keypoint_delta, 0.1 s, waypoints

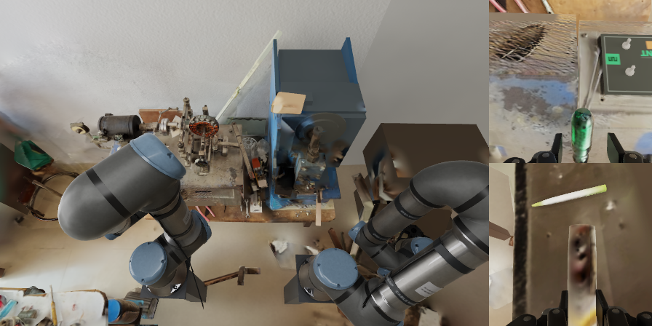R 595 1159 267, 12 97 21, 85 0 -52, 28. L -391 1001 568, -3 87 50, -100 0 -5, 45. Camera 1244, -1 85 52, 100 2 0

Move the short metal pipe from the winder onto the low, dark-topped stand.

R499554497524501485475501514 L500520511495499501504499501
